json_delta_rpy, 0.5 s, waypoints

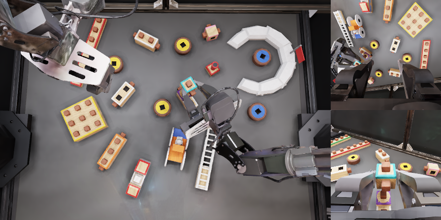R 145 -62 120, 83 49 -27, 51 -86 1, 31. L 123 133 260, -4 -22 -97, 39 90 -22, 49. Camera 3 0 712, 14 0 -99, 0 -100 0

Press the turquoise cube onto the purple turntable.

{"right": {"position": {"x": -5.2, "y": 5.9, "z": -32.1}, "rotation": {"roll": 0.5, "pitch": -0.9, "yaw": 2.0}, "grip": 0.00}, "left": {"position": {"x": 0.1, "y": 0.0, "z": 0.2}, "rotation": {"roll": -0.1, "pitch": 0.0, "yaw": 0.0}, "grip": 0.90}}
